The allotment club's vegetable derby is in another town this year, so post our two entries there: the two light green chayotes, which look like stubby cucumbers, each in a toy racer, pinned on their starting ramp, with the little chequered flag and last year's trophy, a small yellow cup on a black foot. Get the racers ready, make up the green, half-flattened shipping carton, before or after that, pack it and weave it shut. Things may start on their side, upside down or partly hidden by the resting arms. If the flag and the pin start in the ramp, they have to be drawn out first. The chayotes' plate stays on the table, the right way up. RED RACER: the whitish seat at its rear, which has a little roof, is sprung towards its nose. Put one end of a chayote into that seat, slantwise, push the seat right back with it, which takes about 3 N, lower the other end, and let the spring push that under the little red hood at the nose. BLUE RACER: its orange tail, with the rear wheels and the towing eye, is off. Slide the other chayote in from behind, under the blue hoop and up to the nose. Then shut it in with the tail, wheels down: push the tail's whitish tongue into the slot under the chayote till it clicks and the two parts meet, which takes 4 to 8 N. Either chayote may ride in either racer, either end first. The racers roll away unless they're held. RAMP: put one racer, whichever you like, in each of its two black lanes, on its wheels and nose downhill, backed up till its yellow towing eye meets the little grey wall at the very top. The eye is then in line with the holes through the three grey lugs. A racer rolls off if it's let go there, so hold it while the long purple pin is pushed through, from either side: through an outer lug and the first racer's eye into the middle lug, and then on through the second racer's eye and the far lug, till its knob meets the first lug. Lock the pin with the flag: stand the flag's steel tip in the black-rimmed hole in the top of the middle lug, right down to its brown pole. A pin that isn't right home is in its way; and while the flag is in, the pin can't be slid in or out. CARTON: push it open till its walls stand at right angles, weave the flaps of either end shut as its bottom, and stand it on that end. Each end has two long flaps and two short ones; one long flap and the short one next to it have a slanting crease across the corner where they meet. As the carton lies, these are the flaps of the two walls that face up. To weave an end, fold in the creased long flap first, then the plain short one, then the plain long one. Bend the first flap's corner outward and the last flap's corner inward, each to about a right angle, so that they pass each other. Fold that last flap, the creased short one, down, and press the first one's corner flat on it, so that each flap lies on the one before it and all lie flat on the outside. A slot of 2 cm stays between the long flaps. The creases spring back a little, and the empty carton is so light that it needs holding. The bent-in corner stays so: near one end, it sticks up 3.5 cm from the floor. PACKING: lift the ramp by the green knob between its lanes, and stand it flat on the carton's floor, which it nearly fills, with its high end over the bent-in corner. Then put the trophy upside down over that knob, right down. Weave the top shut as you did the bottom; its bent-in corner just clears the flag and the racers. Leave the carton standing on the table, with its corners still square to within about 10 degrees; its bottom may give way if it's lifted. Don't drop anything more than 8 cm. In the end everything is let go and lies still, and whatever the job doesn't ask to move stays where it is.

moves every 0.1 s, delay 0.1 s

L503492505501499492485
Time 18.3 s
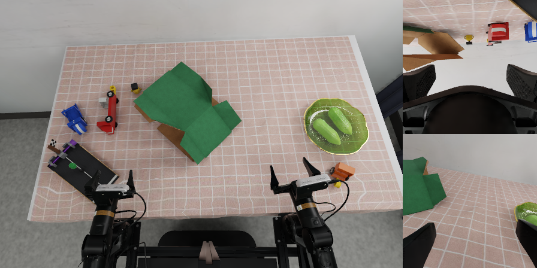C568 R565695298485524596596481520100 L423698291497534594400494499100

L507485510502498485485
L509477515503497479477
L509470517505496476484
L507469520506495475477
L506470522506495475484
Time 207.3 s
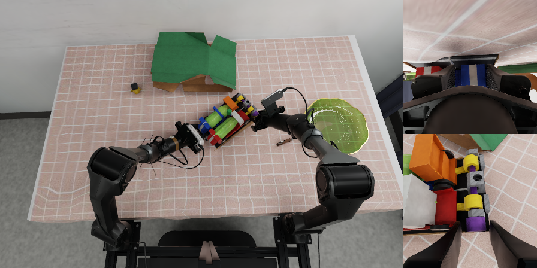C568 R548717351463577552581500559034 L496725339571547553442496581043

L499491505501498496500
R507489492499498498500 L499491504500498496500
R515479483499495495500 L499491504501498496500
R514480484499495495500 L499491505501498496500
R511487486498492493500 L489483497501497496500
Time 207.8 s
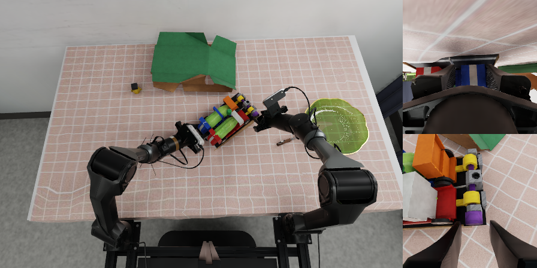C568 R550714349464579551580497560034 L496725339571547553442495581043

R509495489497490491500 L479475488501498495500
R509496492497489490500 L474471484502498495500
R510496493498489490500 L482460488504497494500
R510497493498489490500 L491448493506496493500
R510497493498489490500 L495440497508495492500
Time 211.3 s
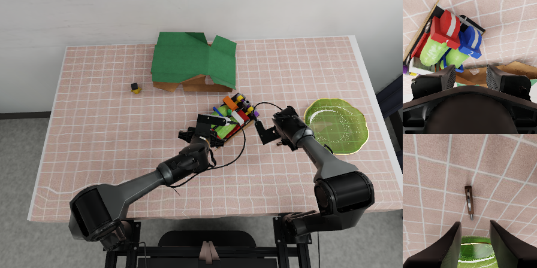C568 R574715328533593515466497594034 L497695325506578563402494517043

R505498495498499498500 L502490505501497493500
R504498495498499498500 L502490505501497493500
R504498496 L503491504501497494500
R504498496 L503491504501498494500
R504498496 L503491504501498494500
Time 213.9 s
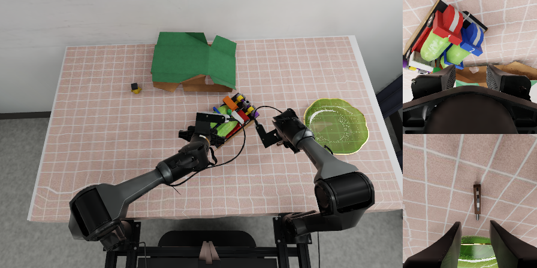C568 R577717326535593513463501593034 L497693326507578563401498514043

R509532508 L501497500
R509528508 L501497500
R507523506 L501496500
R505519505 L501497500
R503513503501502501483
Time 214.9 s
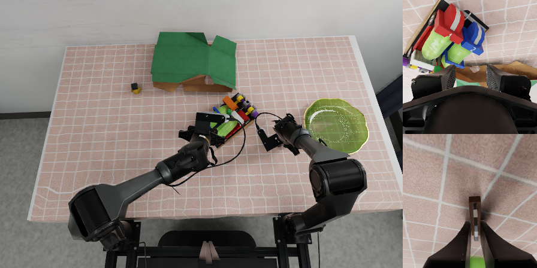C568 R581729328535592515461500592010 L497693326508577563401499514043

R499504502500501501491
R499503502
R499487503503503503491
R498470503505505505491
R497467503510509508491
R496473503513513511491
R495480504516514513491
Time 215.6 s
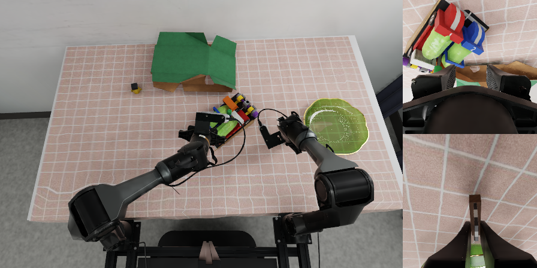C568 R580722329532593519465493594010 L497692326509577563401499514043

R494485504516515514491
R491485507517515515491
R490485508518515516491
R489484509518515517491
R488484510518515517491
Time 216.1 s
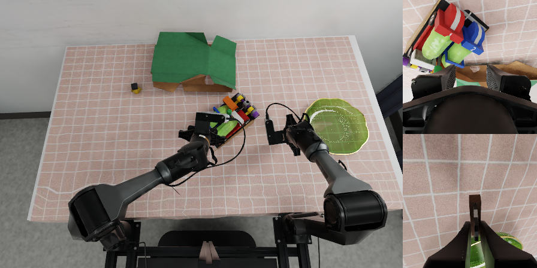C568 R578715329522591534485469594010 L497692326509577563401499514043

R487483511517514518491
R486483512517514519491
R485482513517514519491
R484481514517514520491
R482481515516513521491
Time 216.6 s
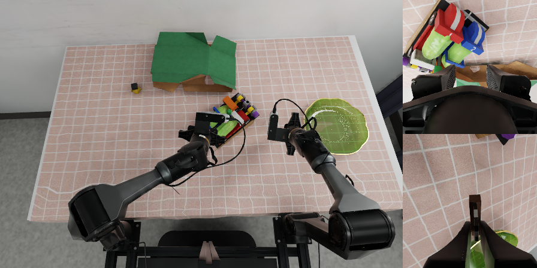C568 R574709332511585551510448585010 L497692326509577563401499514043

R481481516516512521491
R480481517515512522491
R479480518514512522491
R478480519513512523491
R476481519513512524491
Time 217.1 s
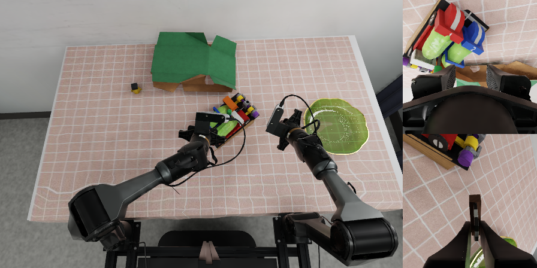C568 R567703337500576565536439571010 L497692326509577563401499514043

R476482520512511525491
R476482520512510525491
R476484521511509525491
R475487522509510526491
R475489523507510526491
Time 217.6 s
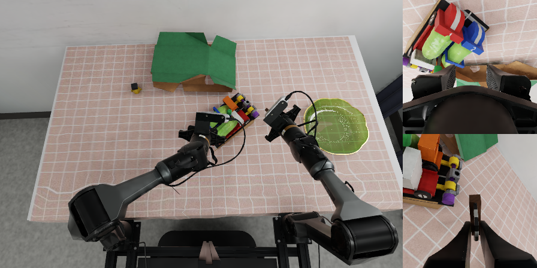C568 R559697344489563577562444555010 L497692326509577563401499514043

R476490523507510526491
R477489525507510526491
R477488527507510527491
R477489528506510527491
R478489528506509527491
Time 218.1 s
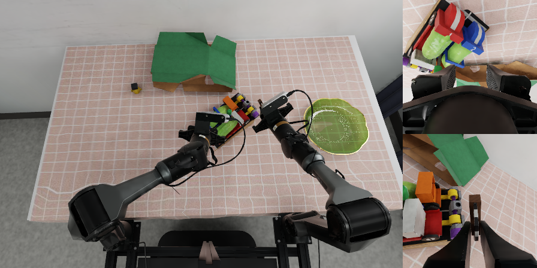C568 R550697351480553582583464543010 L498692326509577563401499514043

R485490521505507520491
R487491519504507519491
R488493519504506517491
R488494520504507518491
R492493516504505513491
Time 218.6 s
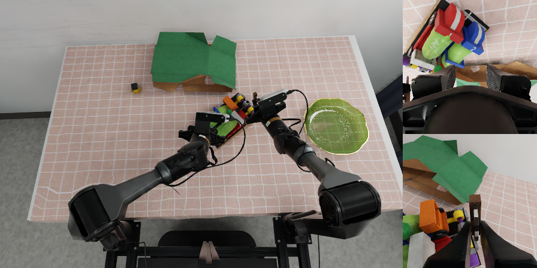C568 R544697357476546586592484535010 L498692326509577563401499514043

R494494513504504510491
R495496512503504509491
R495498512503504509491
R495498512503504509491
R495498513503504509491
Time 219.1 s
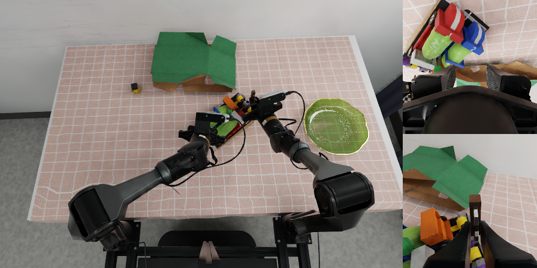C568 R542699360475543587595493530010 L497692326509577563401499514043

R495498512504504509491
R496496511504503507491
R498493509503502505491
R499493507503502504491
R499493507503502503491
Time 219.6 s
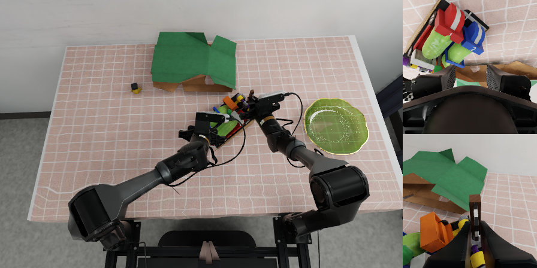C568 R541700362475540588596498528010 L498692326509577563401499514043

R499493507503502503491
R499493507503501503491
R499493507503501503491
R499493507503501503491
R498493506503501502491
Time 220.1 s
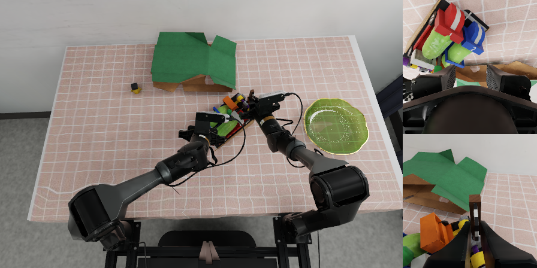C568 R541700362475540588596499528010 L498692326509577563401499514043

R498493506503501502491
R499493506503501502491
R499493507503501502491
R499493507503501502491
R499493507503501502491
R499493507503501502491
R499493507503501502491
R499493506503501502491
R499493506503501503491
R499494505502501502491
R499495505502501502491
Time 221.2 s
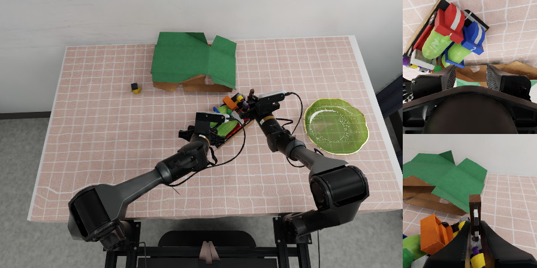C568 R540700362475540588596499528010 L498692326509577563401499514043

R499496505
R500496504
R500496504
R499496504
R499496504
R499498506
R499500507
R498501508502501502491
R498501508502501502491
R498501507502501502491
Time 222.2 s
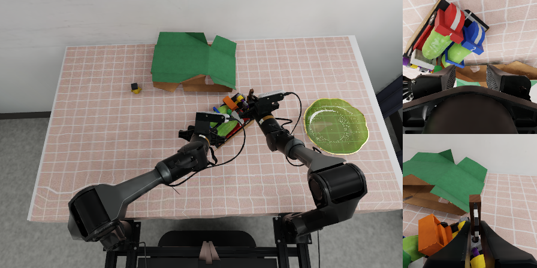C568 R540701363475540588596499527010 L498692326509577563401499514043

R499501506502501502491
R499501505502501502491
R499502505502501502491
R499503504502501502491
R500504504502501502491
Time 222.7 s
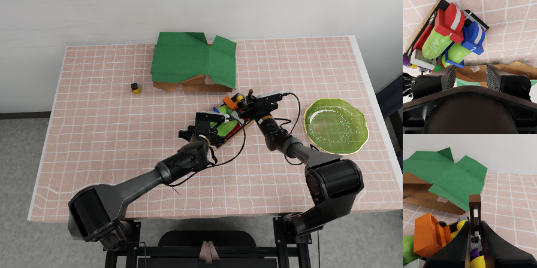C568 R540703364475540589596499527010 L498692326509577563401499514043

R500506503502501502491
R500509502
R500512501
R500514501
R501515500
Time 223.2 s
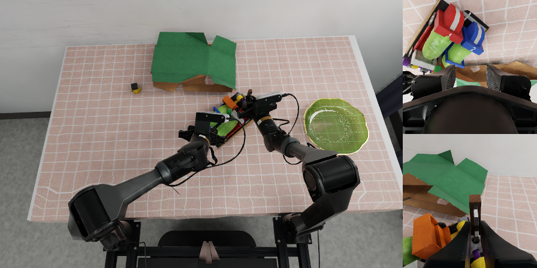C568 R540704365475536590596499527010 L498692326509577563401499514043

R501518499
R501520498497500500491
R501520498496500500491
R501511498
R501508499
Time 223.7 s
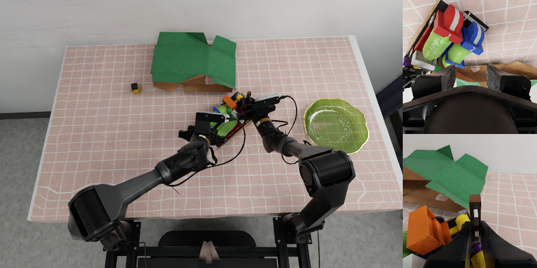C568 R539708365475537590596499527010 L498692326509577563401499514043

R501507499
R501507498
R502506498
R501506498
R501506498
R501505499
R501506498
R501506498
R502506499
R502506498
R501506498
R501506499
R501506499
R502506498
R501506498
R501506498
R501505498
R502505498
R501506498
R501505499
R502505498
R501506498
R501506499
R501503499500501501514
R501500500500501500511
R501501500500501500517
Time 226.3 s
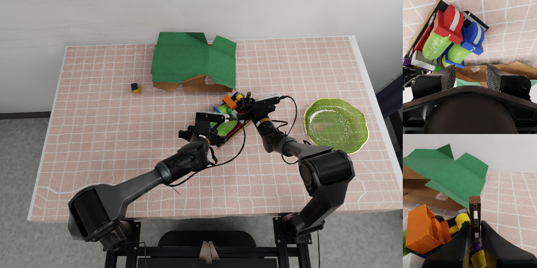C568 R539708365475537589596499527017 L498692326509577563401499514043

R502501500500501500509
R502501500500501501505
R501501500
R501500500
hold
R505492489
R508483477
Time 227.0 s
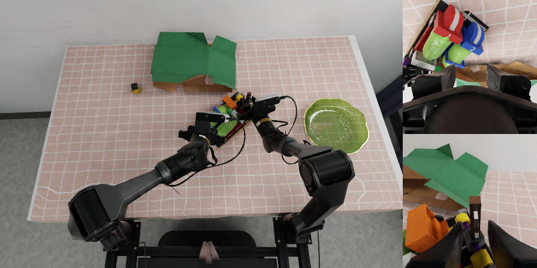C568 R540708365475537589596499527029 L498692326509577563401499514043

R508483478
R511487474499498500500 L511500509
R515490469499495500500 L521500518
R516493468498494500500 L524502520
R517497469498491500500 L525509521499498502500
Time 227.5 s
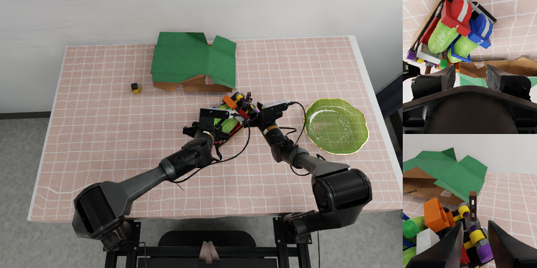C568 R544702354472538588595498530029 L503690330511576564401502515043

R517501472498490500500 L523512521499497503500
R515503474498489500500 L522513520498497503500
R510502479499491501500 L517512515498498503500
R508499482500492502500 L513512511498499502500
R507498484500493502500 L510511509
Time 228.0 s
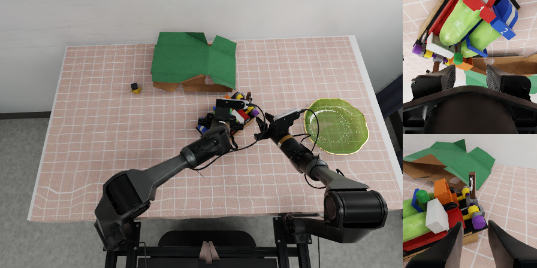C568 R550703343462541583590498543029 L513693338510576564401501514043

R507498486500494502500 L508511507
R505498488500494502500 L505510506498498502500
R504498490500495502500 L504510505498498503500
R503498491500496502500 L503510505499498503500
R503498491500497502500 L503510504499499502500
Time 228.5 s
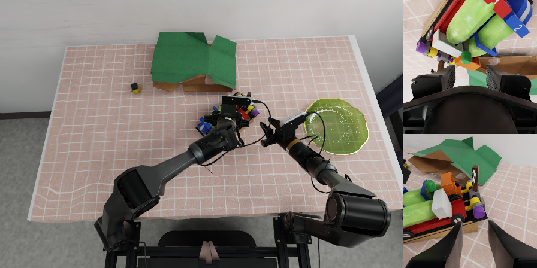C568 R553704339455542579587498550029 L518694341510576564401502513043

R504499491500497502500 L503510504
R503498493500497502500 L503508503
R501498495 L501507502
R499497497 L499507500498499502500
R499497499 L498507499498499502500
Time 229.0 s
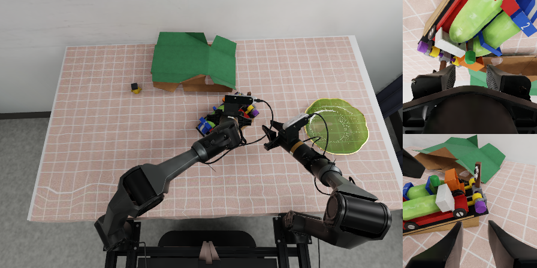C568 R554704336452542577584498554029 L520695342510576564401502513043

R499497499 L497507499498498503500
R500497499 L497508500498498503500
R500497499 L497508499499499502500
R499497499 L497507499
R499497499 L497508499
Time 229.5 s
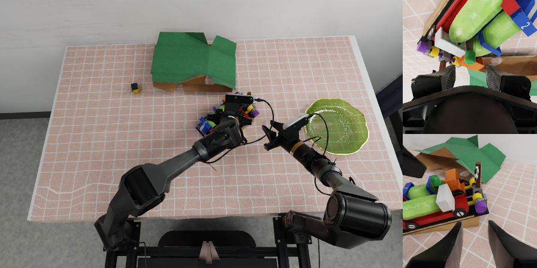C568 R554704336452542577584498554029 L520695343509576564401501513043

R499497499 L497507499
R499498499 L498507499
R499498499 L498506499
R499498499 L498506499
R499498499 L498506499
R499497499 L498506499
R500498500 L498506499
L498505499
L498505499
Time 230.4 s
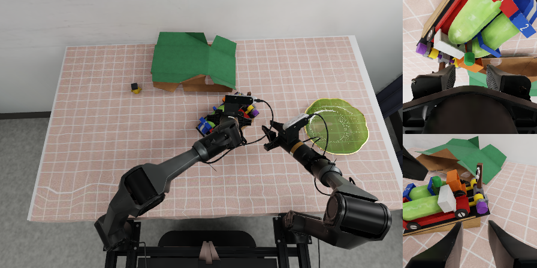C568 R554703336451541577584499554029 L519696342509577564401501513043

L499504499
L499504500
L499504500
L499503500
L499503500
L499503500
L499503500
L499503500
L501511508499499501500
L503519517499498501500
L504525522
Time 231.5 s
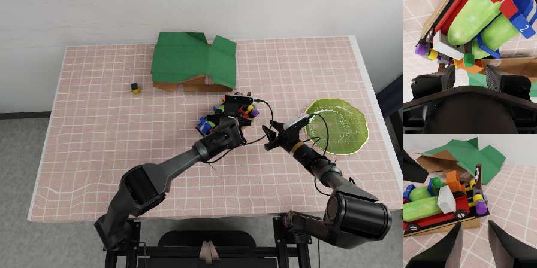C568 R554703336451541577584499554029 L520697343508577564401500512043

L503527523
L503522519
L503517515
L503509509
L503504504
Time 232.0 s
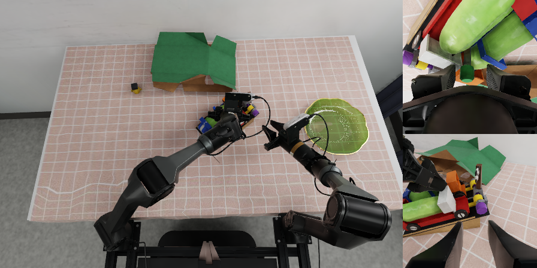C568 R554703336451541577584499554029 L520706351506577563400500510043

L502503501500500501483
L501502500500500501483
L501502499500500501466
L500501499500500501473
L499501499500500501481
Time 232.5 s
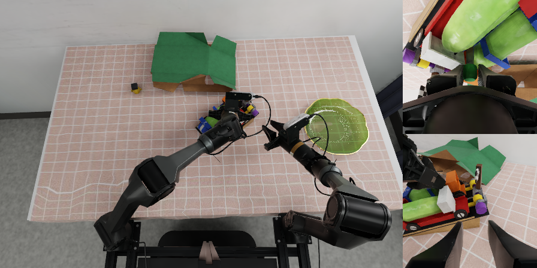C568 R554703336451541577584499554029 L521706351507577563401500510019

L499501499500500501481
L499501499500500501481
L499500499
L498489497
L497477495
L492463490
L489449485
L479454482502501499490
L472460482504503497490
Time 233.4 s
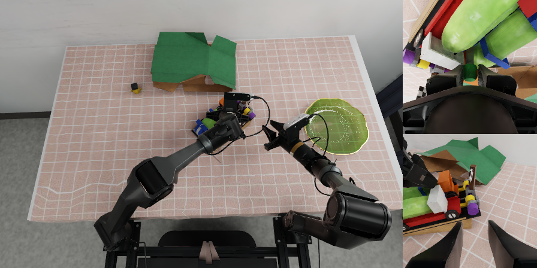C568 R554703336451541577584499554029 L517704347502581559400496509020

L475467487506504496490
L473473491506504495490
L469475495507504495490
L472474498508503495490
L471473500508503495490
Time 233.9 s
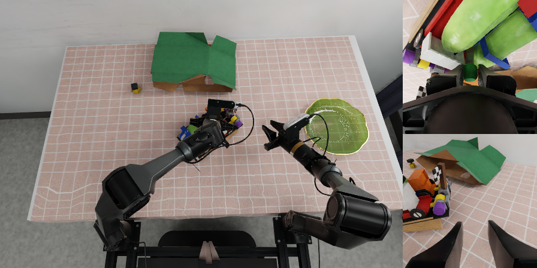C568 R554703336451541577584499554029 L503702339503582557401495512020

L469474500508504495490
L473474500507504495490
L471475501507505496490
L469477501507505496490
L474478501507505495490
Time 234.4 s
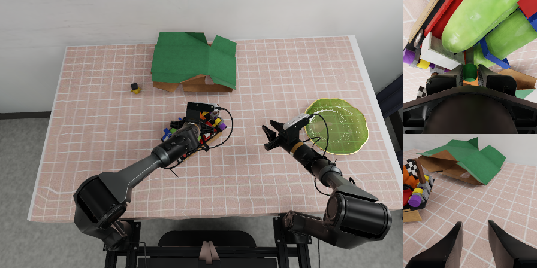C568 R554703336451541577584499554029 L487701337504582558401496514020

L472479501507505495490
L471479501507505495490
L475478502507505496490
L473478502507505496490
L471479502507505496490
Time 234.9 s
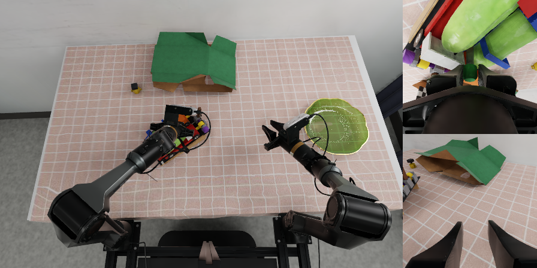C568 R554703336451541577584499554029 L471701334507582557401496517020

L475479503507505495490
L473479504507505496490
L471479505508505496490
L474478506509505496490
L472478507509505496490
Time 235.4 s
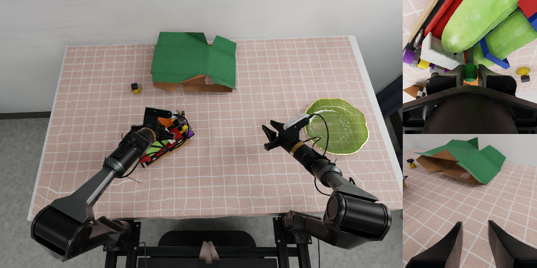C568 R554703336451541577584499554029 L456702331510583555402498520020

L469478508509504496490
L472477509510503497490
L470477510510503498490
L466478510510503498490
L468478510510503498490
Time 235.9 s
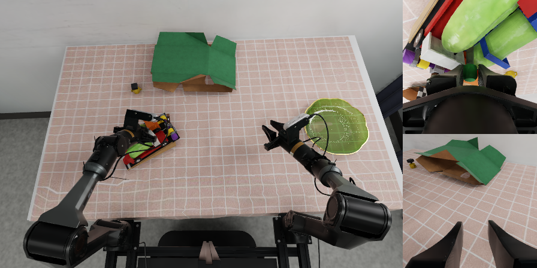C568 R554703336451541577584499554029 L442702330514583554403500525020

L466480508509503499490
L463481506508502499490
L467481506508501499490
L464482505507501500490
L462484505507501500490
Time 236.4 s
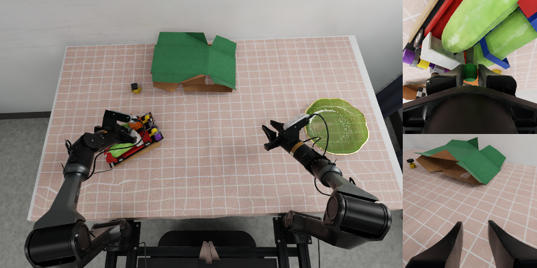C568 R554703336451541577584499554029 L426701330518581556404501529020

L466485505506502499490
L464484507506502500490
L462483508506502500490
L465482508506502500490
L463483508506502500490
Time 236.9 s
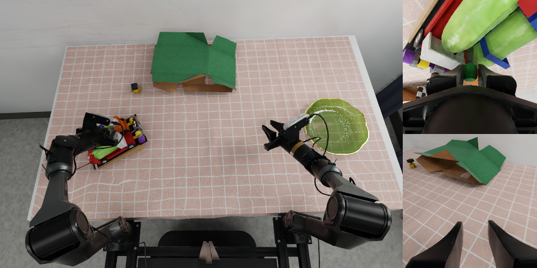C568 R554703336451541577584499554029 L411702328519581556405501531020

L462484507506503499490
L466484507506502499490
L468483506506502499490
L468483506506502499490
L479483508506502499490
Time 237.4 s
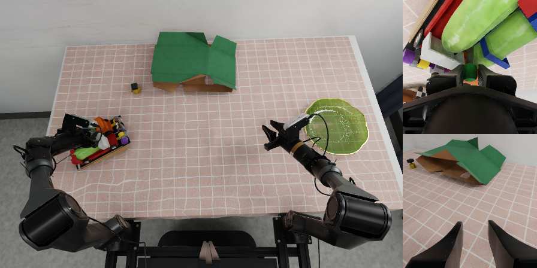C568 R554703336451541577584499554029 L395702328520580556406501533020

L484483508506502499490
L487483508506502499490
L493488508505501499490
L496493509505501499490
L499496510505500499490
